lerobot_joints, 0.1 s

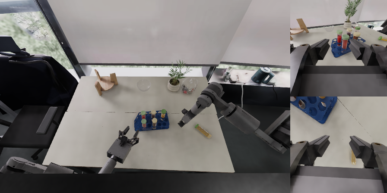R joints 126 -76 -120 -83 26 93 8, 521 -241 126, 22 0 -98, 60 -79 13, 52. L joints 75 86 3 -70 62 74 -118, 451 92 151, 86 -36 -36, -38 -92 0, 52. Torso joints 147. Base. Camera 108 0 945, 60 2 -80, 0 -100 -2
{"right_j1.pos": 125.8, "right_j2.pos": -76.2, "right_j3.pos": -119.8, "right_j4.pos": -83.1, "right_j5.pos": 25.6, "right_j6.pos": 93.4, "right_j7.pos": 8.5, "right_grip.pos": 70, "left_j1.pos": 75.2, "left_j2.pos": 86.4, "left_j3.pos": 3.0, "left_j4.pos": -70.2, "left_j5.pos": 61.6, "left_j6.pos": 73.7, "left_j7.pos": -118.3, "left_grip.pos": 70, "t1.pos": 147.0, "forward.pos": 0.0, "left.pos": 0.0, "turn_left.pos": 0.0}

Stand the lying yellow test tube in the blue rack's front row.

{"right_j1.pos": 129.4, "right_j2.pos": -76.1, "right_j3.pos": -120.1, "right_j4.pos": -72.0, "right_j5.pos": 27.9, "right_j6.pos": 95.3, "right_j7.pos": 1.6, "right_grip.pos": 70, "left_j1.pos": 75.2, "left_j2.pos": 86.4, "left_j3.pos": 3.0, "left_j4.pos": -70.2, "left_j5.pos": 61.6, "left_j6.pos": 73.7, "left_j7.pos": -118.3, "left_grip.pos": 70, "t1.pos": 147.0, "forward.pos": 0.0, "left.pos": 0.0, "turn_left.pos": 0.0}
